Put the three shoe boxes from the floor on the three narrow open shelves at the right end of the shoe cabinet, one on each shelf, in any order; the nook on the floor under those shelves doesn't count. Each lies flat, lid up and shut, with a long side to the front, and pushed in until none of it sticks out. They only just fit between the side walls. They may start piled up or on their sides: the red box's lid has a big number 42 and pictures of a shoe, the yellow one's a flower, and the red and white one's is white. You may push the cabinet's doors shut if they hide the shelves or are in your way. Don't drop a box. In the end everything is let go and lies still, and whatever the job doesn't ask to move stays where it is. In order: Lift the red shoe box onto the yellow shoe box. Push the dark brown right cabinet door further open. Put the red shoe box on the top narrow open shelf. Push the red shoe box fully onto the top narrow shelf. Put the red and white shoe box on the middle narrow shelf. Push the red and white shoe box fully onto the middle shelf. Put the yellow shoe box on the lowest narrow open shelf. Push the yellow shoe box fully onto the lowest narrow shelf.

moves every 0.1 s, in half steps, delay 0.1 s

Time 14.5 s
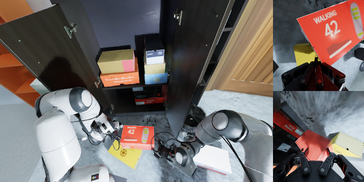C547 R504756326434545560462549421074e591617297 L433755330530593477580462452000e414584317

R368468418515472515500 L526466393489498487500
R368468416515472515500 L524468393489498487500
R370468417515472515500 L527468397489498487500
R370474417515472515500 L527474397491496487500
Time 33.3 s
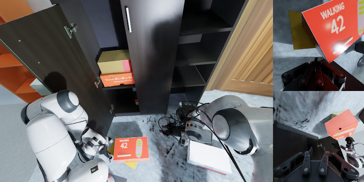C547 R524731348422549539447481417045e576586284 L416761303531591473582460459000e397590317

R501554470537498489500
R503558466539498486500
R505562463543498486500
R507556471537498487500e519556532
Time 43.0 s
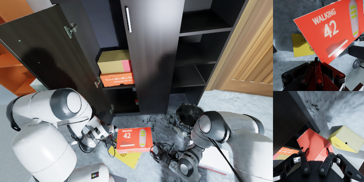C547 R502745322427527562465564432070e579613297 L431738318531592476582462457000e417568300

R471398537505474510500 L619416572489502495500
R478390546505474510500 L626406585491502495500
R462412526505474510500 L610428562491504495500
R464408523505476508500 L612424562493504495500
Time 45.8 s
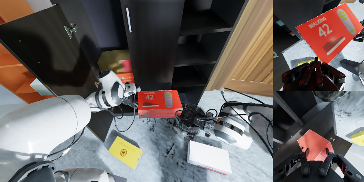C547 R553669355437532571460565435070e574555237 L482662357534594505575476438000e432554247

R447422489502482502500 L616414493506504481500e485500487
R459404492502484502500 L628394494510506481500
R445420493504482502500 L616414495506504481500
R455400494504484502500 L626394497510506481500
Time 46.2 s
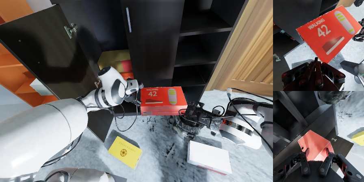C547 R559660355440533573459565436070e571554227 L488653357536593511573479435000e431555241

R443418495502482502500 L614414496506504481500
R455398496502484502500 L626392495512506481500
R445418495502482502500 L616412491506504481500
R457396496502484500500 L628392490512506481500
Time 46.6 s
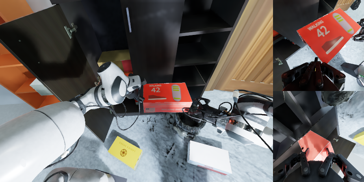C547 R564651354443534574457565437070e568554219 L493644358538591517571483432000e430556237

R447416497504482502500 L618412489508506481500
R460396500502484500500 L630394490512506479500
R448416501502482502500 L618412491508506481500
R458396502502484500500 L630394490512506479500
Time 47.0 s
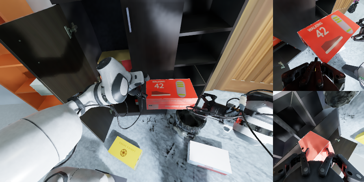C547 R569642353445535576456565438070e565554211 L498635358540589522570487429000e429556233

R448414507504482500500 L618412489508506479500
R459394508502484500500 L630392490512508479500
R449412509502482500500 L617410487506506479500
R461392510502484500500 L631390488512508479500
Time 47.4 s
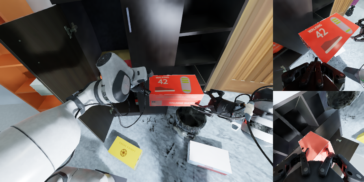C547 R574633352448536578455565439070e563555205 L503626358542586528568491427000e429557230

R449412511502482500500 L619410485506508479500
R459392512502484498500 L631392484512510479500
R447412513502482500500 L619412483506508479500
R459390512502484498500 L629392484512510479500
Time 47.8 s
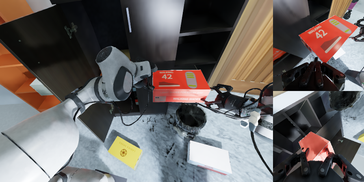C547 R579624352451537579454566441070e560556201 L508616359544583533566495425000e429558229

R447410511502482500500 L619412481506508479500
R459390512500484498500 L631394480510510479500
R447410511500482500500 L619414479506510479500
R459390512500484500500 L629394480510512479500
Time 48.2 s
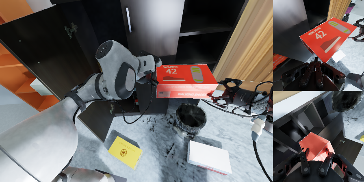C547 R584615352455538581453566442070e559557198 L514607360547579538565499424000e429558228

R447410513500482500500 L617414479506510479500
R457390512500484500500 L629394478510512479500
R447410511500482500500 L616414477506510481500
R457390512500484500500 L628396476510512479500
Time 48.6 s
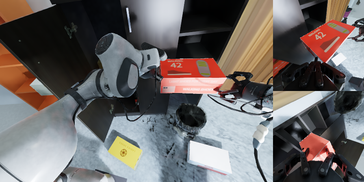C547 R590606352459540582452567443070e557558196 L519598360550575543563502422000e430558227

R445410511500482500500 L616416475506512481500
R457390510500484500500 L628396476510514481500
R445410511500480502500 L616416477504512482500
R455390510498482500500 L629398478510514481500
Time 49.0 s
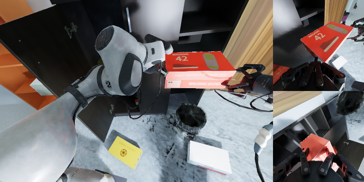C547 R595596352463540584450568445070e556559196 L524588360553570547562506422000e430558227

R445412511498480502500 L617420479505512484500
R455392512498482500500 L627400482510514481500
R445412513498480500500 L617420483505512484500e497482558
R457392512496484500500 L629402486508514481500
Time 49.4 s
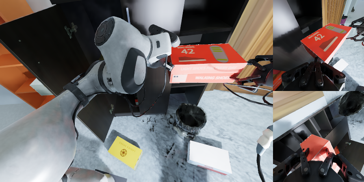C547 R601585351466541585449568447070e555559196 L530578359556564552560511421000e430558227

R447414513496482500500 L619422485504514482500
R461396514496484500500 L633404486508518479500
R449418517496482500500 L623424487504516482500
R463398517496484500500 L635404486508518481500
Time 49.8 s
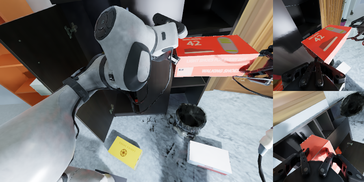C547 R605577350469541586449568448070e554559197 L534570360558560555560515421000e430558229

R452420520496482500500 L623424485502516482500
R464400523494484501500 L635404484506518479500
R452422526494482501500 L623422483504516482500
R461408540494482501500e544482538 L632406492508518481500
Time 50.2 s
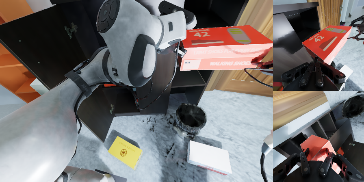C547 R610567349473542587447569451070e554558198 L539561360561555558558519421000e431557231

R466396549494484501500e553478549 L637394502510518479500
R456412550494482503500 L627408501506518479500
R452418573494480503500 L625414523504518480500
R448426593494480503500 L620420543502518480500
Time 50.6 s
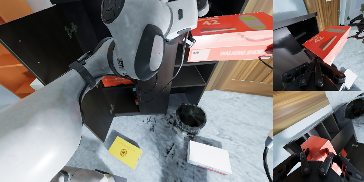C547 R616556350477542588446570453070e556557201 L545552362563549560557524421000e433556236

R440442596494480503500 L611432546500516482500
R434456592494478503500 L604446541496516482500
R427468583494478503500 L595456528494514480500
R424474571494480501500 L592460514494514482500
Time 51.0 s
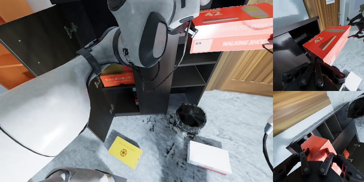C547 R619551358478543587446569452070e561555208 L549547371564546561556526421000e435555245

R421474561496480500500 L589462504496514482500
R421474557496480500500 L586462498496514482500
R419476556496480500500 L586462496496514482500
R419478558496480500500 L584464498497514484500
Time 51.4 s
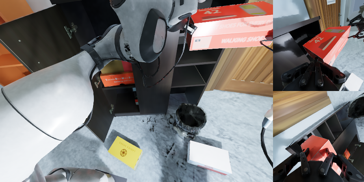C547 R619550362477543587446569452070e564554211 L549546375565546561556525421000e436554249

R419478554496480500500 L584464496497514484500
R420480549498480500500 L585466490497514484500
R420480545498480500500 L585466486497514484500
R419480541498480500500 L585466482497514484500
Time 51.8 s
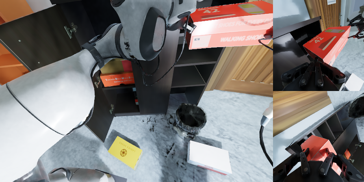C547 R619550364477544587446569452070e564554213 L549546377565545561556525421000e436554251

R419480539498480500500 L585466480497514484500
R419480539498480500500 L585466480497514484500
R417480540498480500500 L585466480497514484500
R417480540496480500500 L583468480495514484500
R417480540496480500500 L583468482495514484500
R418482546496480502500 L583468490495514484500
R420484551496482502500 L584468498495514484500
R423486559496484504500 L583470511495514484500
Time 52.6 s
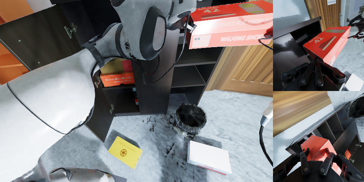C547 R619550364478544587445568452070e565554213 L550546377565545561556525421000e436554252

R424488565498486504500 L582470521495514484500
R425488579498488504500 L582472537495514484500
R426488593498488504500 L583472551495512484500
R427486607498484504500 L582472561495512484500
